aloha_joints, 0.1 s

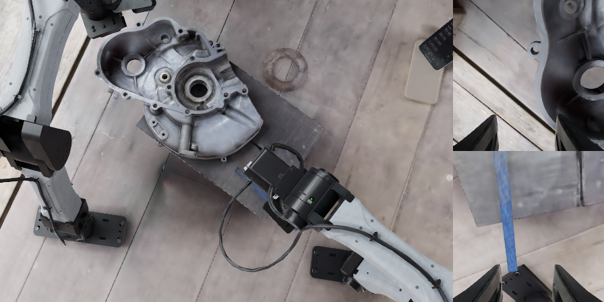R joints 59 77 70 -82 1 7, 113 -126 172, 3 0 -100, 79 -61 2, 39. L joints -6 115 121 -85 0 57, 412 267 216, 19 -2 -98, -87 -46 -16, 43. Camera 57 -12 1066, 15 2 -99, 15 -99 0
[-0.101, 2.004, 2.115, -1.491, 0.007, 0.992, 0.44, 1.038, 1.346, 1.224, -1.433, 0.025, 0.127, 0.39]

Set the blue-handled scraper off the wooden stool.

[-0.114, 2.034, 2.147, -1.519, -0.002, 1.025, 0.43, 1.066, 1.363, 1.214, -1.429, 0.007, 0.139, 0.39]
